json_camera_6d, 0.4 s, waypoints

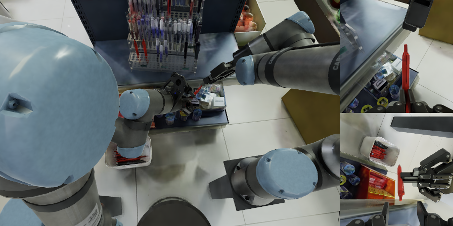R 142 -117 704, -73 42 54, -55 11 -83, 43. L 72 -51 745, 54 -9 84, 62 71 -33, 7. Camera 1250, 0 -42 -91
{"right": {"position": [0.142, -0.117, 0.704], "rotation": [0.405, 0.902, -0.150, -0.548, 0.108, -0.829], "gripper": 0.043}, "left": {"position": [0.072, -0.051, 0.745], "rotation": [0.567, -0.694, -0.444, 0.620, 0.714, -0.325], "gripper": 0.007}}

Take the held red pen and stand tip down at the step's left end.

{"right": {"position": [0.142, -0.117, 0.704], "rotation": [0.404, 0.902, -0.149, -0.547, 0.108, -0.830], "gripper": 0.044}, "left": {"position": [0.103, -0.087, 0.717], "rotation": [0.555, -0.696, -0.456, 0.627, 0.710, -0.320], "gripper": 0.000}}
